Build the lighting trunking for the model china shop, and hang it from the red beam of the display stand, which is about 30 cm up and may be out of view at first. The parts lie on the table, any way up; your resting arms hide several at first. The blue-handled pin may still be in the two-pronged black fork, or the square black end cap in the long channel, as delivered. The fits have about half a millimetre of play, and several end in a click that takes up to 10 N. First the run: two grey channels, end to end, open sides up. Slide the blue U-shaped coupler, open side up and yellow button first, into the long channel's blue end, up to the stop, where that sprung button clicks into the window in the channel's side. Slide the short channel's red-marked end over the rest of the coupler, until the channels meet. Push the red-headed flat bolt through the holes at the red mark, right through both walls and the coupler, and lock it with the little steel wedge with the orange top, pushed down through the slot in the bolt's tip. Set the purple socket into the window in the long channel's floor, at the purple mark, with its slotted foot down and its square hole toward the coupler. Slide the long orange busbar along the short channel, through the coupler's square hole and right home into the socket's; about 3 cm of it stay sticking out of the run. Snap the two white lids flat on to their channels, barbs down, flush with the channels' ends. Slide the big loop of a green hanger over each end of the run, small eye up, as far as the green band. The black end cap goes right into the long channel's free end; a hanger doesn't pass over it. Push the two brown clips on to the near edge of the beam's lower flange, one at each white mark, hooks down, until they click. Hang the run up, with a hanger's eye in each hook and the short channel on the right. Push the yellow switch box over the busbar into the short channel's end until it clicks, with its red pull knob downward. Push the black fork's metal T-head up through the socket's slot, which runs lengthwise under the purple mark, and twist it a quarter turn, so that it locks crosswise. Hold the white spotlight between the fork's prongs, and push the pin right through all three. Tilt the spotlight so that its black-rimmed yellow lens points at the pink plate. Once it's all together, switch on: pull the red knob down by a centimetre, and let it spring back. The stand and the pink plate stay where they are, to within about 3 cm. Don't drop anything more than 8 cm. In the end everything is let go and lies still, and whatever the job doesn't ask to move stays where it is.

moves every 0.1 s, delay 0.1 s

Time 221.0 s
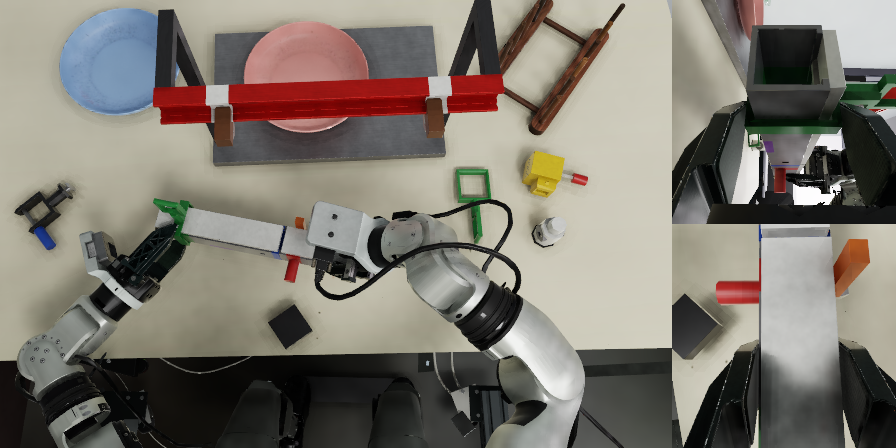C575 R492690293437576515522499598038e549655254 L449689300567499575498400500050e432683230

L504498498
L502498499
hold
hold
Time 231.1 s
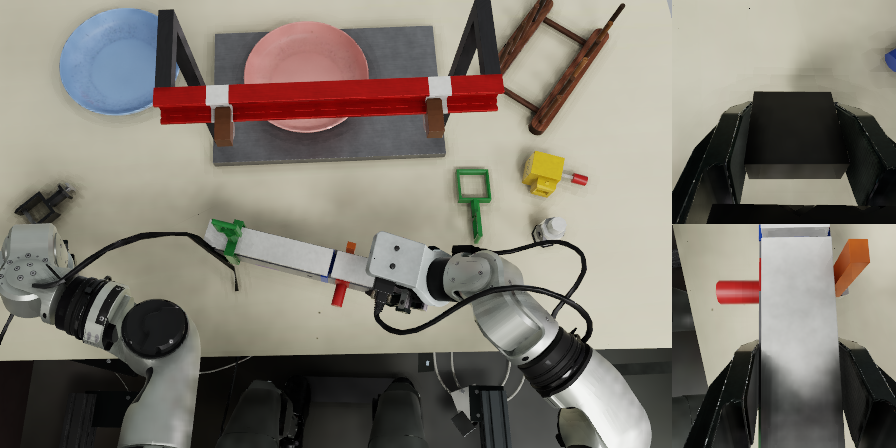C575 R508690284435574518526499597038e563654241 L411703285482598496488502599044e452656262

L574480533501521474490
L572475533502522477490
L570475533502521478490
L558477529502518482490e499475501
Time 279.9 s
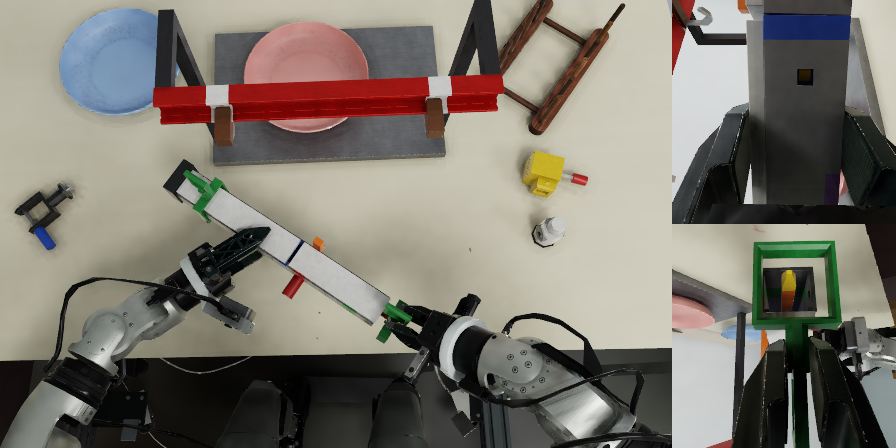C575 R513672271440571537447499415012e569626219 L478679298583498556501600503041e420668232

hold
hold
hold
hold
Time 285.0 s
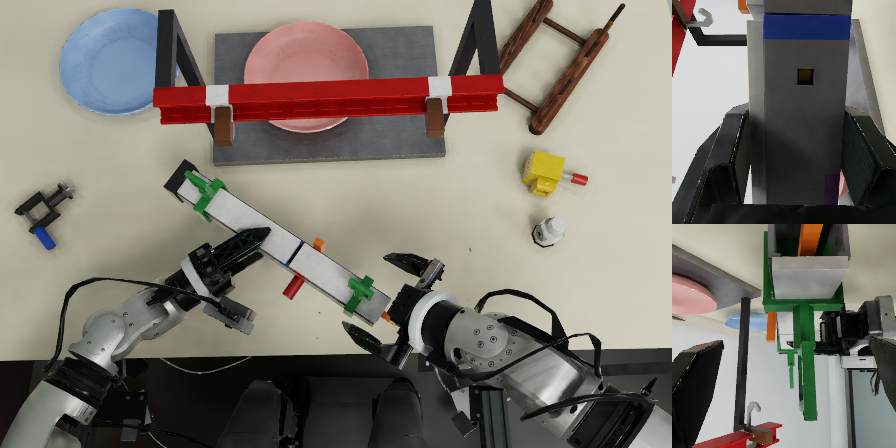C575 R506667277440569541446502416082e566622225 L479679298583497556501600503041e420668232

R512469499502504512500
R518451506505507522500
R522437512508510528500
R525429517511512534500
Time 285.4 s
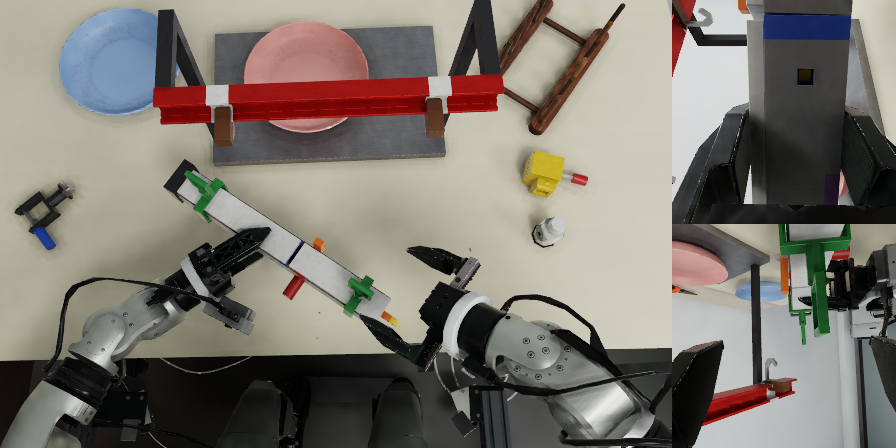C575 R513652279430550551438495421082e570626217 L479679298583497556501600503041e420668232

R524427518511512536500
R527429518512512538500
R531431517512512539500
R539436514512513540500
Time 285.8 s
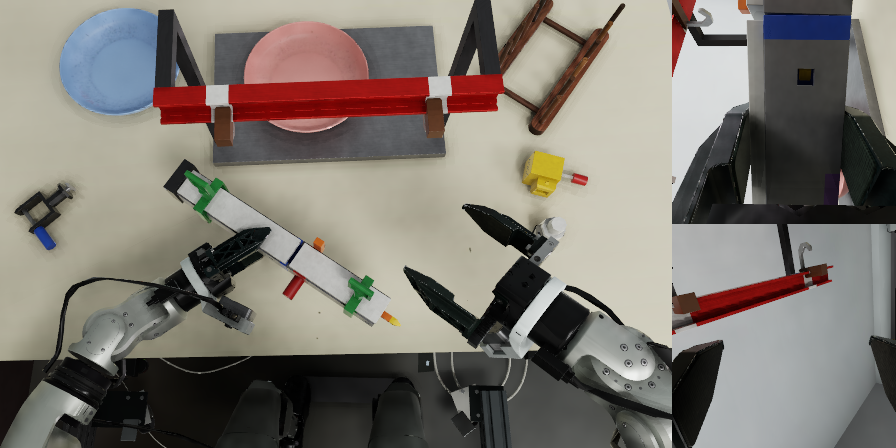C575 R523628286427510567432478430082e572632211 L479679298583497556501600503041e420668232

R545441512512513540500
R551447509512513540500e503518496
R554451508511512540500e503517500
R561461507509512541500
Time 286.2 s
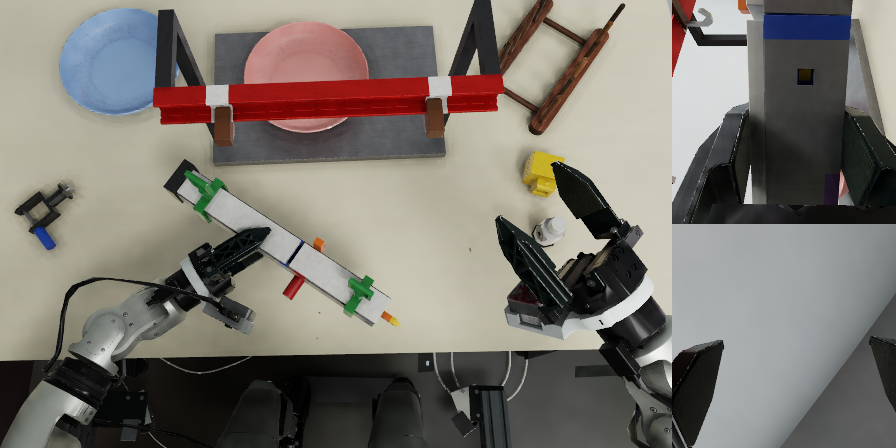C575 R539606288444465575437459434082e573637208 L479679298583497556501600503041e420668232

R565470507507512541500
R570475502508511541500
R572479498509511541500
R572492499508510541500
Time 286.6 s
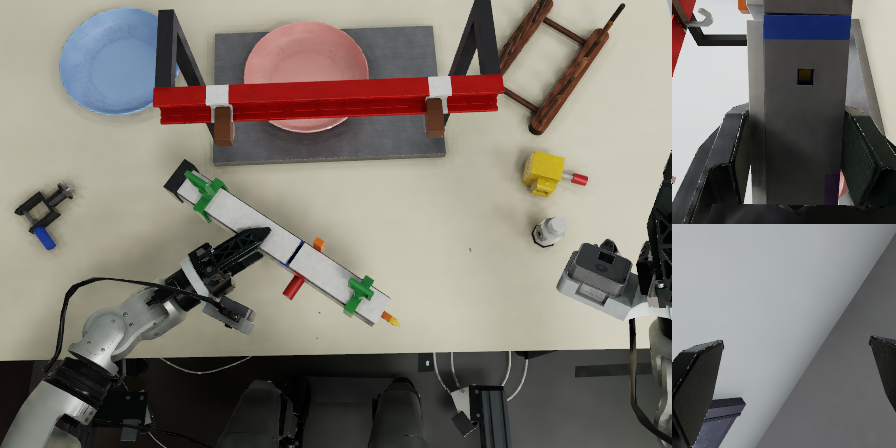C575 R563597289479438576453438436082e573642209 L479679298583497556501600503041e420668232

R570501500507510542500
R567514504504509542500e500519512
R564522505503508542500e499520515
R559532508501507542500
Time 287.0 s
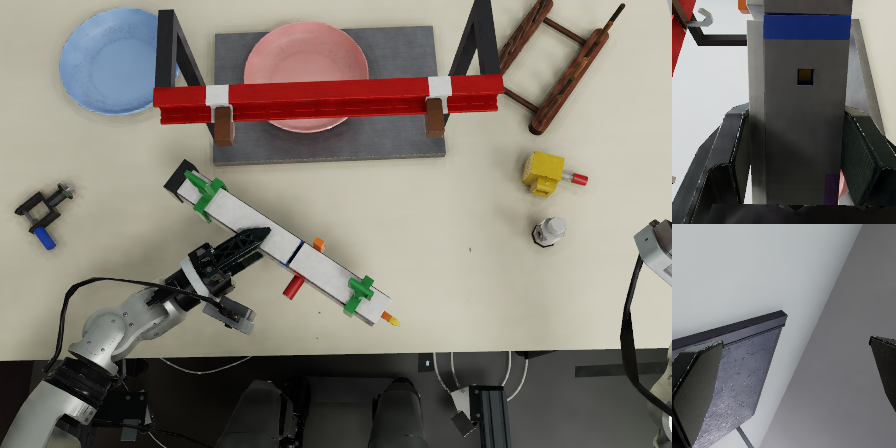C575 R589599288523430568481428433082e573647213 L479679298583497556501600503041e420668232

R554539511499506541500
R548548513498505541500
R543557514497504541500
R530566517494502541500
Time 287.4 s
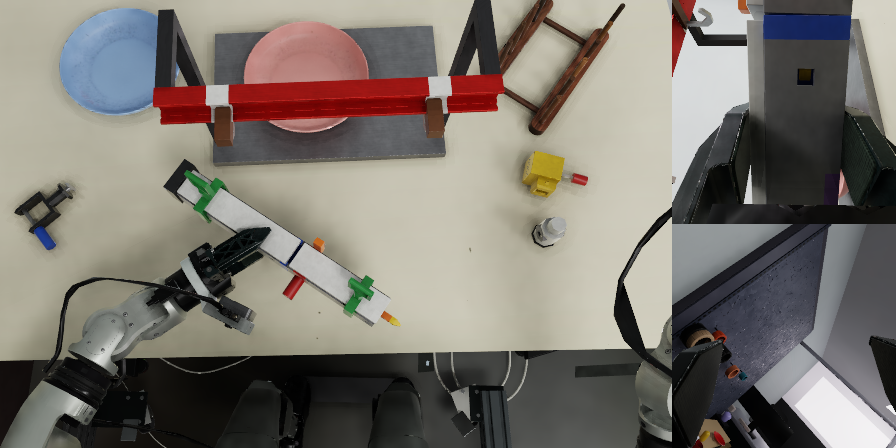C575 R608615291560452564514428433082e572654220 L479679298583497556501600503041e420668232

R519568518493500540500
R503570521492498540500e488518523
R493571522490496539500e486517524
R480570524489494538500
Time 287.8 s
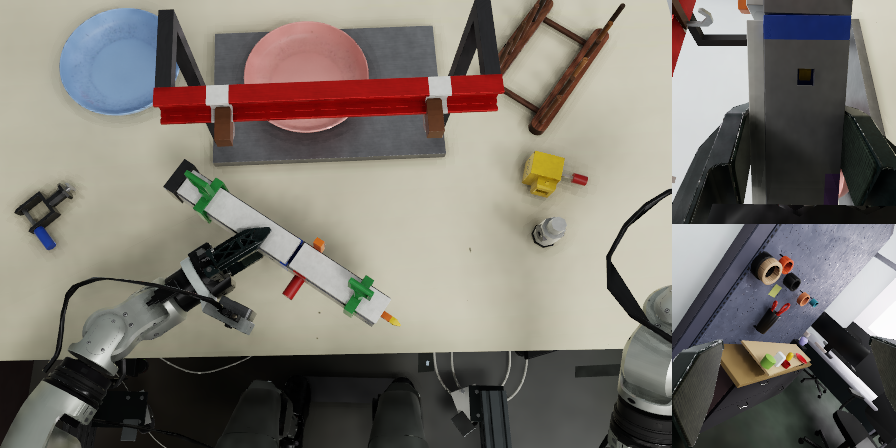C575 R612642298574494567551440438082e568660227 L479679298583497556501600503041e420668232

R474566523488493537500
R461563524487491535500
R454559524487490532500
R446554524487488529500
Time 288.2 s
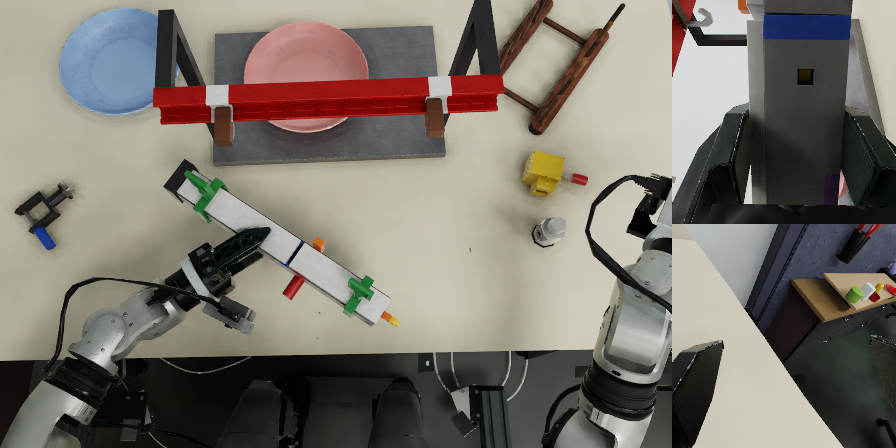C575 R600667306562536570578462451082e562664236 L479679298583497556501600503041e420668232

R442550523488487528500
R442546523489487526500
R443544522489487525500
R453535519491490520500
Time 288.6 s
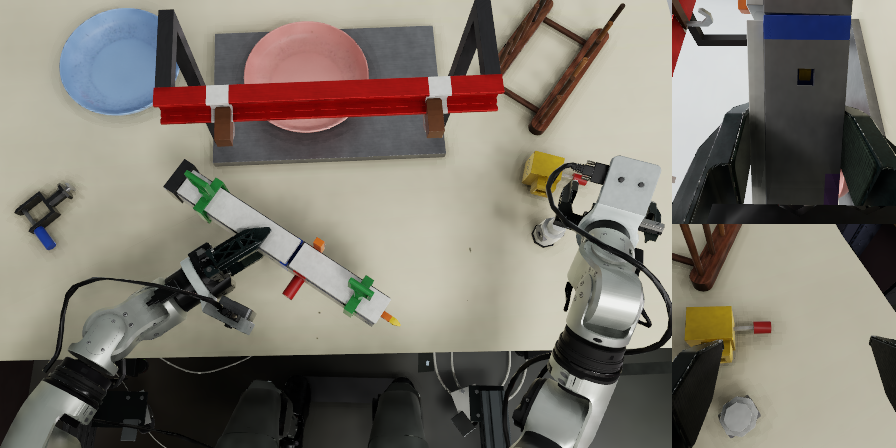C575 R580686314534564569593487466082e556665243 L479679298583497556501600503041e420668232

R461527516493491516500
R477512512498494508500
R489500508501496502500
R496491507503498499500
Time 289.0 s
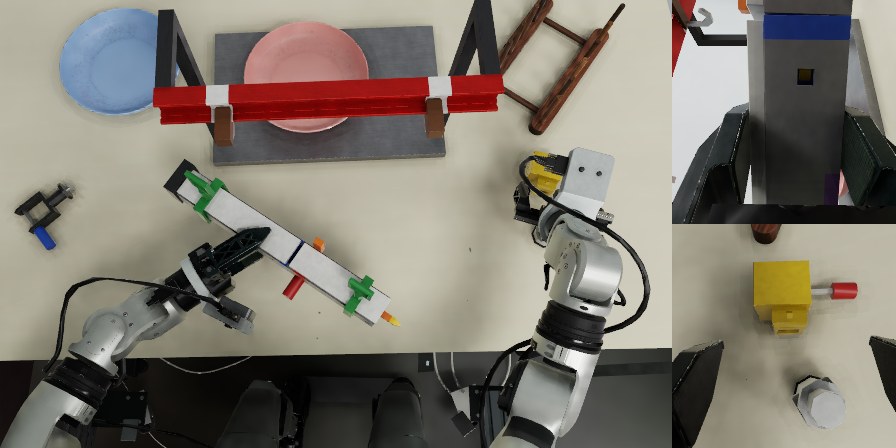C575 R571695316520573565596499472082e553664247 L479679298583497556501600503041e420668232

R497489506504498498500
R497489506504498498500
R497488507504498498500
R498491505503499498500
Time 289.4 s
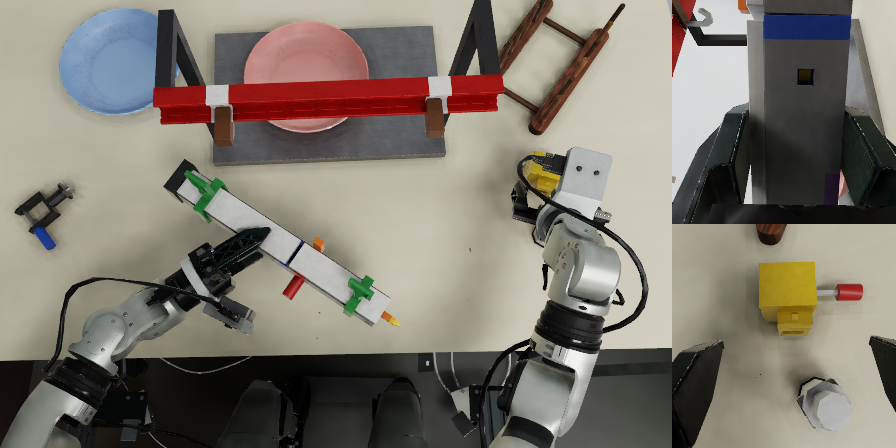C575 R571694317519572566596499473082e553664247 L479679298583497556501600503041e420668232

R499494503
R500496502
hold
hold
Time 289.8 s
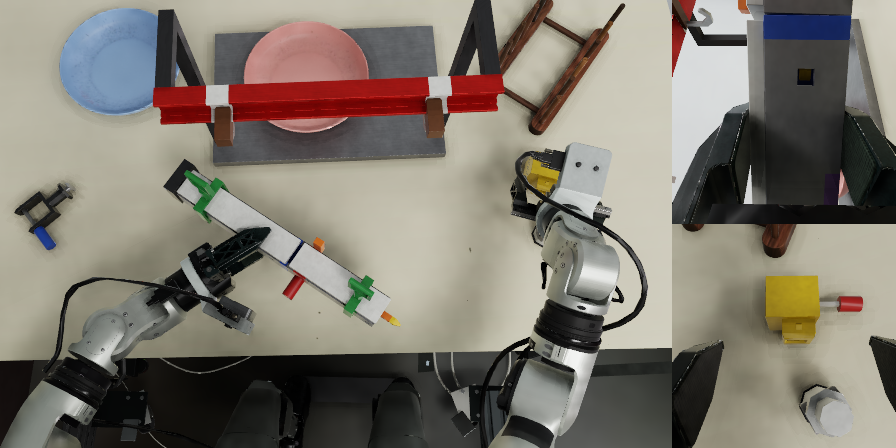C575 R570693318520571568596499473082e552664248 L479679298583497556501600503041e420668232

hold
R502511507
R504521515
R506525517
R506524515
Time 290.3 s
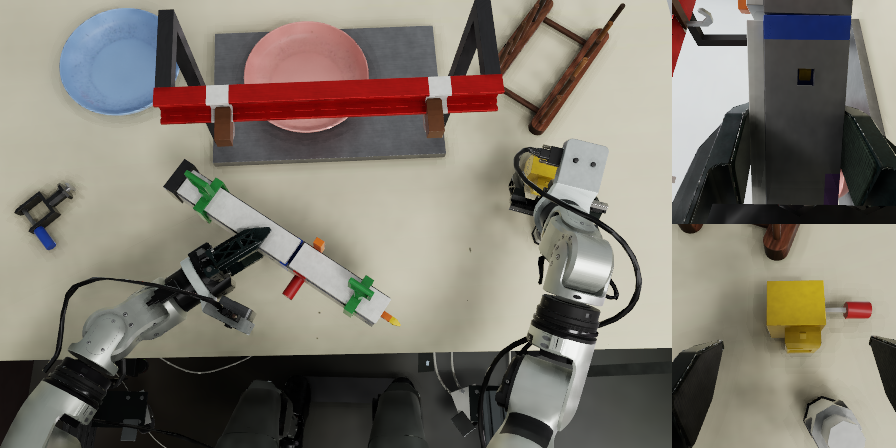C575 R571697322519570568596500473082e551661250 L479679298583497556501600503041e420668232

R505520511
R505517508
R503512503
R502507500
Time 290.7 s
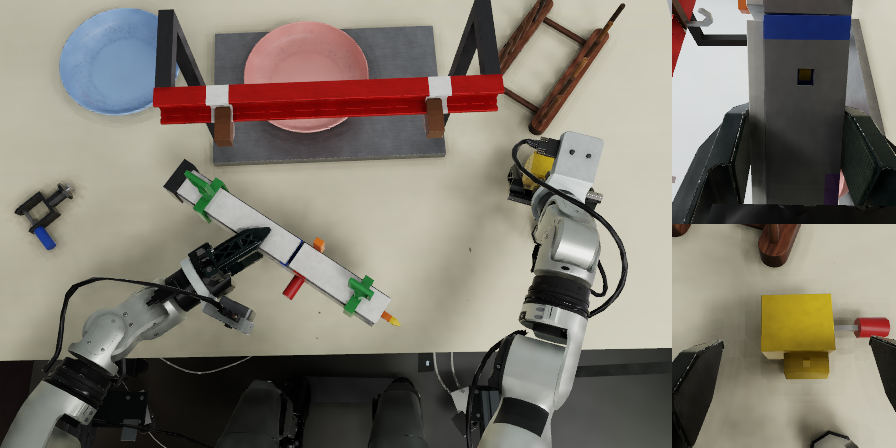C575 R573702326520570568596500472082e549657254 L479679298583497556501600503041e420668232

R500504499
R499502499
hold
hold
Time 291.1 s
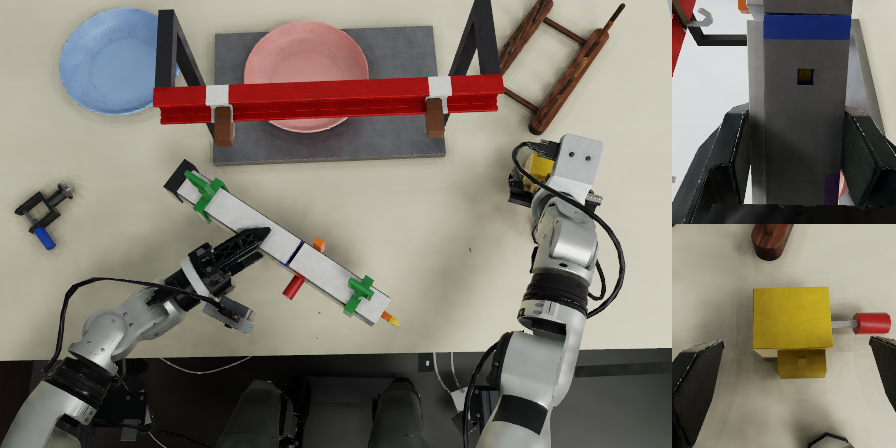C575 R573702325520571568596499473082e548656254 L479679298583497556501600503041e420668232

hold
hold
R500501500499500500460
R500500500499500500460
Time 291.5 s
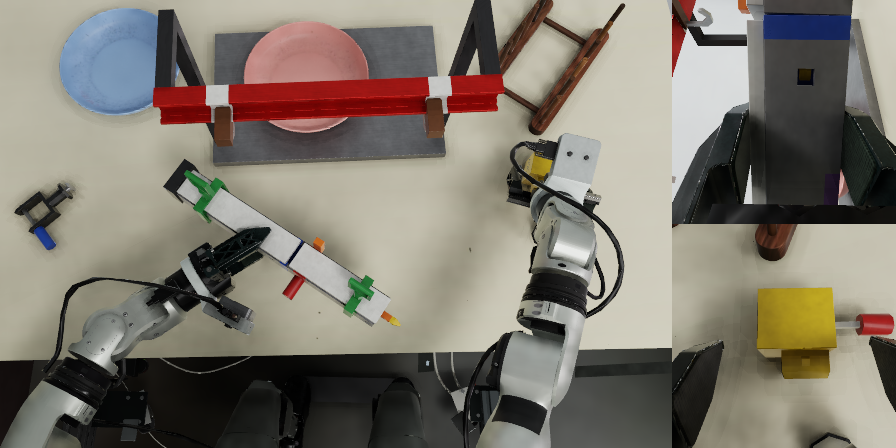C575 R572703325520571567596499473070e548656254 L479679298583497556501600503041e420668232

R500500500500500500460
R500500500500499500460
R499499501500500500460
R500500500500500501460
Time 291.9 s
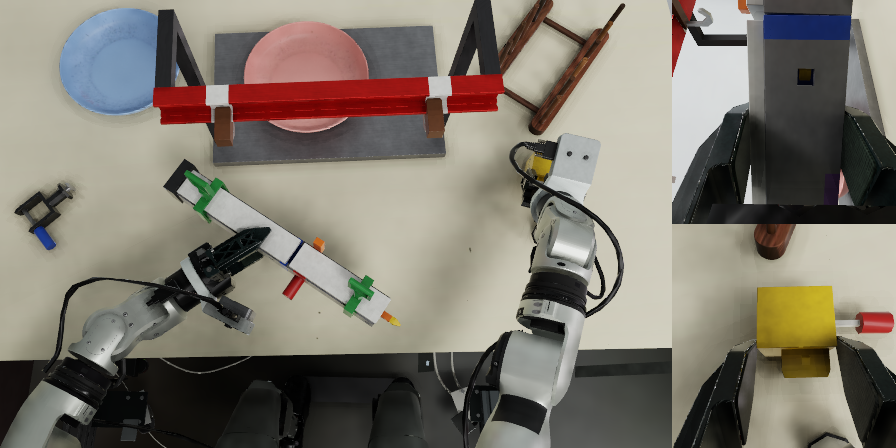C575 R572703325520572567596499473043e548656255 L479679298583497556501600503041e420668232

R501500500500500500460
hold
hold
hold
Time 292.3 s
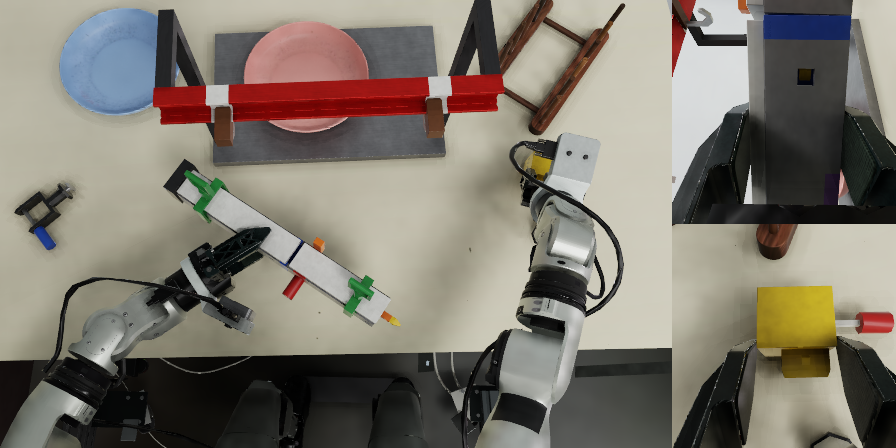C575 R572703325519571567596499473043e548655255 L479679298583497556501600503041e420668232

hold
R501493500
R501487500
R499478499
R498473499
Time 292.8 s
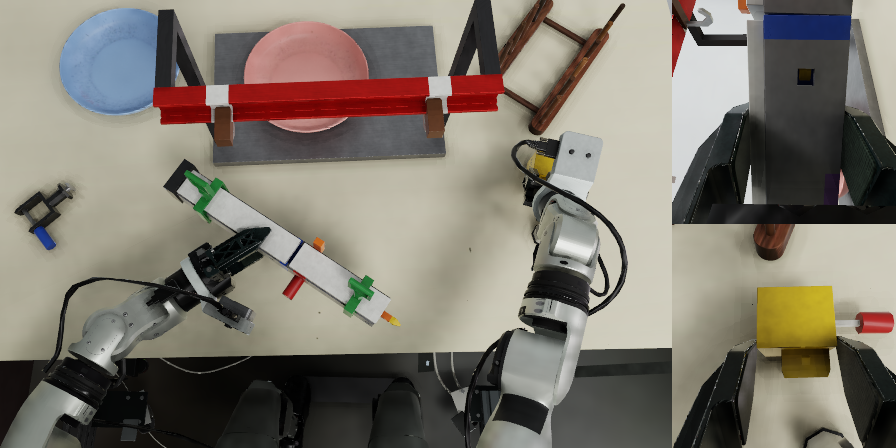C575 R573700325520572566596497473043e549655254 L479679298583497556501600503041e420668232

R495459496502497501490
R494448492502496502490
R490443476501490502490
R487444462501486502490
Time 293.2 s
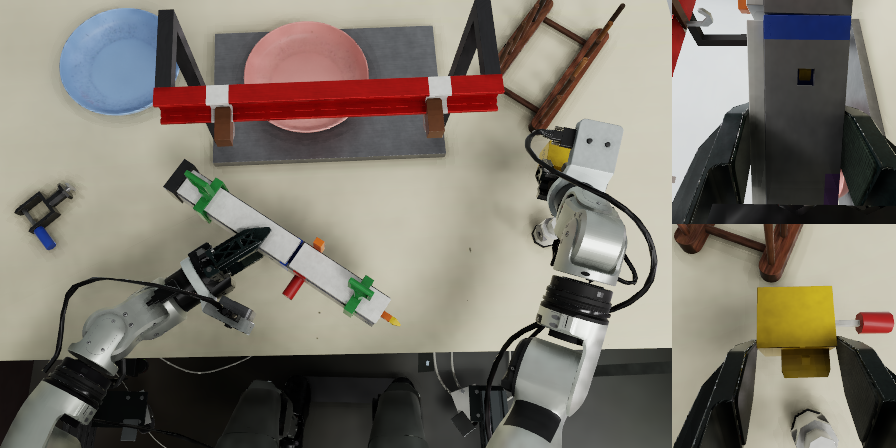C575 R573685321518572567597497477043e555655249 L479679298583497556501600503041e420668232

R481456446501479501490
R475469437501475502490
R471488432501472503490
R464497435504470505490
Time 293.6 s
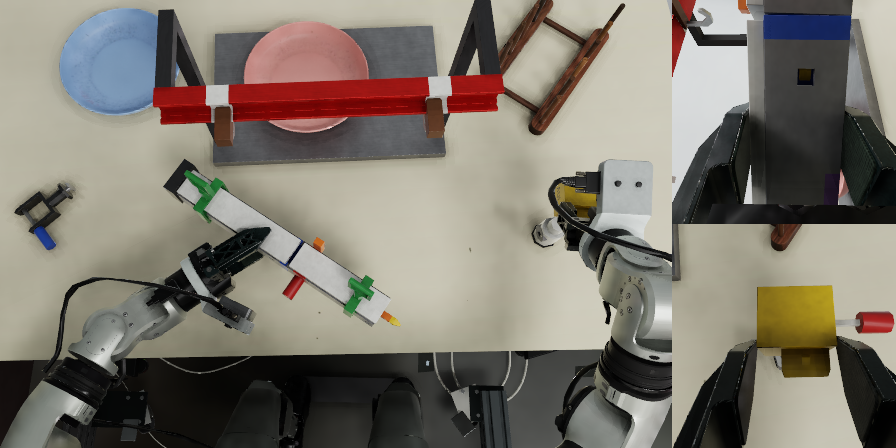C575 R570676298504575567600495500043e566655233 L479679298583497556501600503041e420668232

R469512442505473505490
R477516450508477503490e508501425
R486520473510484501490e499506445
R494523490511490500490
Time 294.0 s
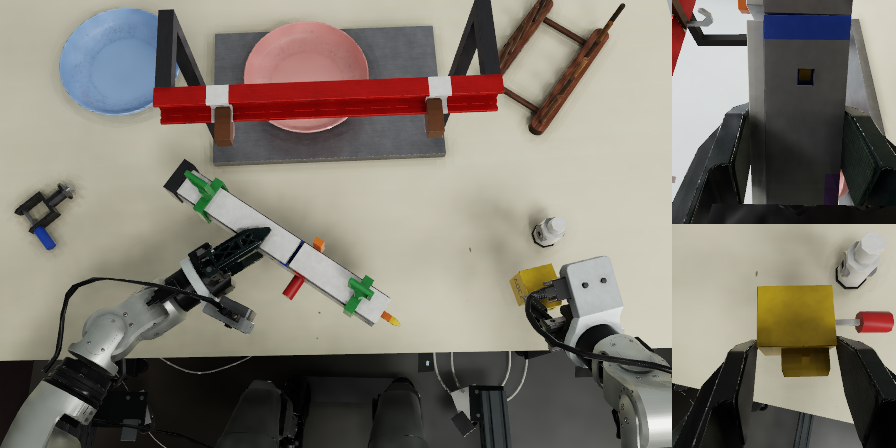C575 R560689276480576562596502528043e571657210 L479679298583497556501600503041e420668232

R499521501509495499490
R503525496504498499490
R504518497
R506515497
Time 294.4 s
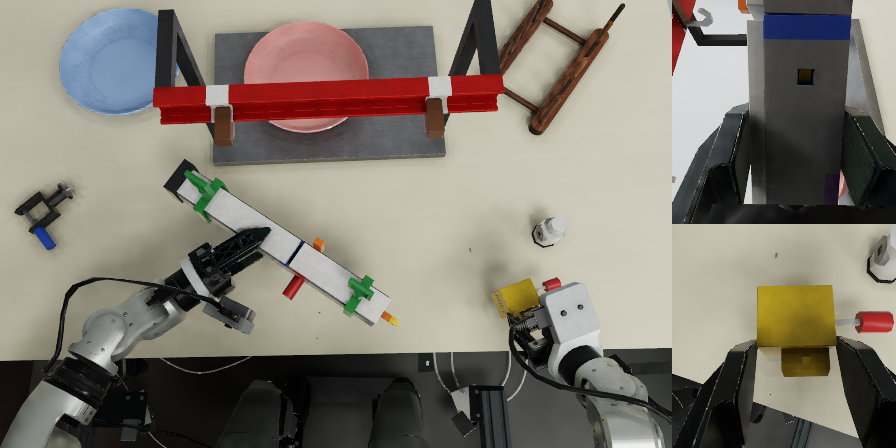C575 R558697276476571566594500534043e569660203 L479679298583497556501600503041e420668232

R507512498
R507511498
R507510498
R508509498
